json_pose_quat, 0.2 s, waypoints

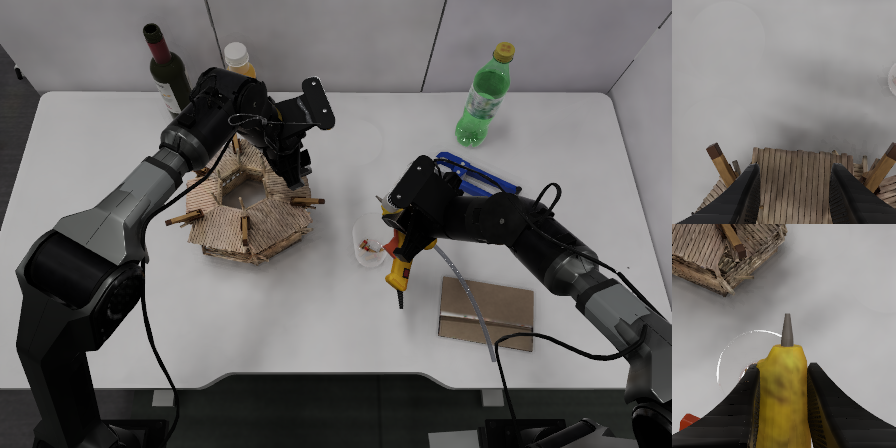R 328 -98 179, 41 52 -75, 83 -56 6, 23. L 421 50 178, 21 -28 -94, -94 -33 -11, 37. Camera -5 -8 859, 42 0 -91, 1 -100 0
{"right": {"position": [0.328, -0.098, 0.179], "rotation": [0.142, -0.821, -0.448, -0.324], "gripper": 0.023}, "left": {"position": [0.421, 0.050, 0.178], "rotation": [0.054, 0.797, -0.577, 0.171], "gripper": 0.037}}

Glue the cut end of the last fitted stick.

{"right": {"rotation": [0.142, -0.821, -0.448, -0.325], "gripper": 0.000}, "left": {"position": [0.445, 0.061, 0.183], "rotation": [0.049, 0.845, -0.500, 0.184], "gripper": 0.038}}
